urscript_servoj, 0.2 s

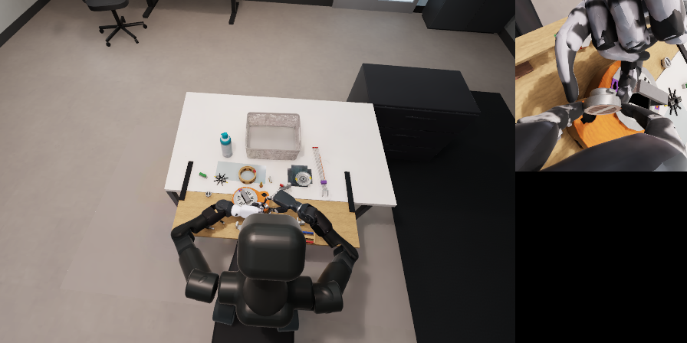R joints -39 -33 39 -4 -24 -11 15, 410 0 135, -13 70 -70, 56 63 53, 32, tips -17 92 168, -16 147 178, -33 104 137, -39 104 115, -53 104 115. L joints -44 35 -57 8 110 2 61, 399 9 138, 60 -65 -47, -66 -73 17, 45, tips 42 102 149, 42 171 146, 50 116 106, 63 116 91, 86 113 82. Camera -88 29 1286, 52 3 -86, 8 -100 2
servoj([-0.6820, -0.5790, 0.6757, -0.0634, -0.4203, -0.1938, 0.2553]) # right
rq_move(131) # right
set_thumb([-0.017, 0.092, 0.168]) # right
set_index([-0.016, 0.147, 0.178]) # right
set_middle([-0.033, 0.104, 0.137]) # right
set_ring([-0.039, 0.104, 0.115]) # right
set_little([-0.053, 0.104, 0.115]) # right
servoj([-0.7608, 0.6097, -1.0002, 0.1379, 1.9266, 0.0290, 1.0572]) # left
rq_move(62) # left
set_thumb([0.042, 0.102, 0.149]) # left
set_index([0.042, 0.171, 0.146]) # left
set_middle([0.050, 0.116, 0.106]) # left
set_ring([0.063, 0.116, 0.091]) # left
set_little([0.086, 0.113, 0.082]) # left

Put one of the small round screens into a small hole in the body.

servoj([-0.6812, -0.5791, 0.6763, -0.0715, -0.4203, -0.1874, 0.2571]) # right
rq_move(184) # right
set_index([-0.016, 0.148, 0.178]) # right
rq_move(31) # left
